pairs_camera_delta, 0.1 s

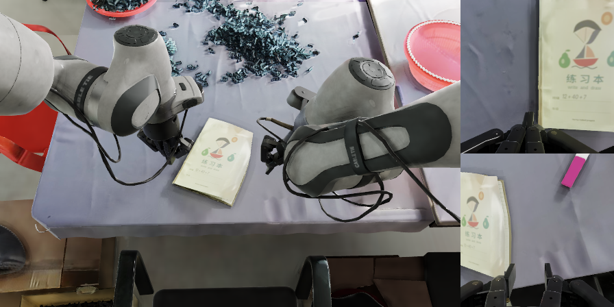R 102 41 896, -27 44 86, 91 41 8, 40. L -135 12 963, 5 57 82, 92 29 -25, 1. Camera 871, 2 -55 -83

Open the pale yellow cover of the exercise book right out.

R: position x=-36 y=+6 z=+3 rotation rx=-0.6 ry=+0.2 rz=+2.9 grip=-1 | L: grip=-1
